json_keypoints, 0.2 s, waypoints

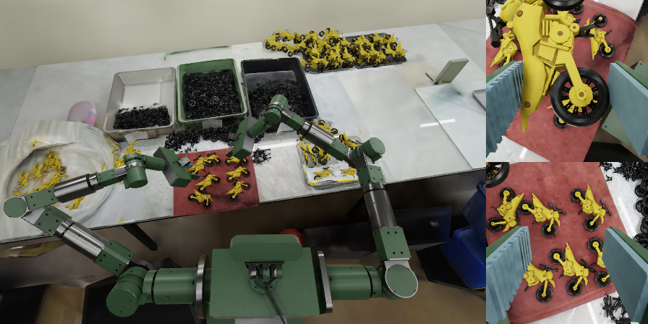R 517 95 242, 14 53 -83, 98 -19 3, 49. L 423 244 228, 31 -49 -81, -84 -54 0, 55. Camera -110 46 1136, 53 0 -85, -2 -100 -1
{"right": {"points": [500.6, 31.0, 342.3, 482.9, 101.9, 240.9, 550.9, 88.4, 243.4]}, "left": {"points": [385.3, 302.8, 325.4, 391.1, 224.0, 227.6, 454.3, 264.2, 227.7]}}

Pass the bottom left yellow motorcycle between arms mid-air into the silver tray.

{"right": {"points": [464.5, 85.3, 349.3, 443.5, 157.5, 249.5, 511.7, 145.2, 250.4]}, "left": {"points": [385.3, 302.8, 325.5, 408.2, 234.8, 227.7, 437.3, 253.3, 227.7]}}
